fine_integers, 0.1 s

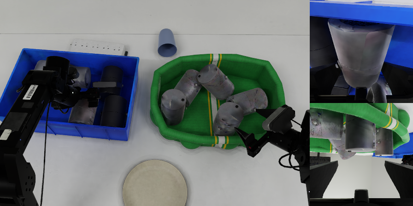R 323 -257 152, 67 57 -48, -65 76 0, 87. L 432 234 56, 28 -26 -92, 7 96 -25, 76. Camera -33 -5 862, 50 1 -86, 1 -100 -1
32274,-25670,15214,-7252,19727,4301,8741,43206,23446,5574,473,28207,-3806,7594

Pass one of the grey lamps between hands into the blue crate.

31982,-25884,14552,-7229,19957,4423,8780,43430,23464,5387,622,27927,-3910,3516
